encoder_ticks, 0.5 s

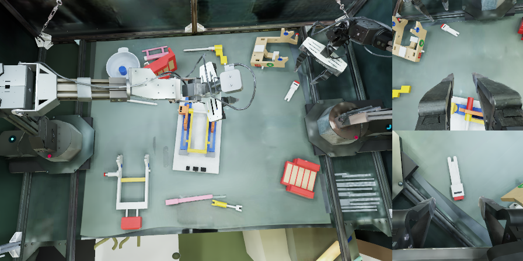R joints -79 -15 50 14 61 50, 181 -375 70, -14 19 -97, 70 71 4, 61. L joints 5 14 4 19 22 -12, 73 -103 196, 18 -76 -62, -98 -10 -15, 25. Camera -204 20 861, 26 -1 -97, -6 -100 -1
1153,1873,2622,2212,2740,2611,61,2101,2202,2096,2264,2297,1913,25

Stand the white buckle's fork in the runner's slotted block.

1150,1919,2655,2219,2694,2595,62,2101,2203,2095,2264,2297,1913,26
